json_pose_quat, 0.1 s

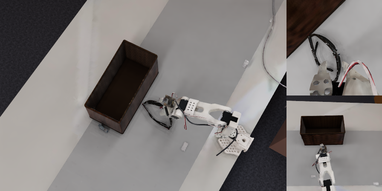R 226 50 45, 25 3 -97, -59 -78 -18, 30. Camera 107 391 1437, 15 -24 -96, -85 -53 0
{"arm": {"position": [0.226, 0.050, 0.045], "rotation": [0.057, -0.938, 0.323, -0.114], "gripper": 0.030}}

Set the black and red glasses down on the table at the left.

{"arm": {"position": [0.222, 0.051, 0.032], "rotation": [0.056, -0.938, 0.323, -0.112], "gripper": 0.028}}
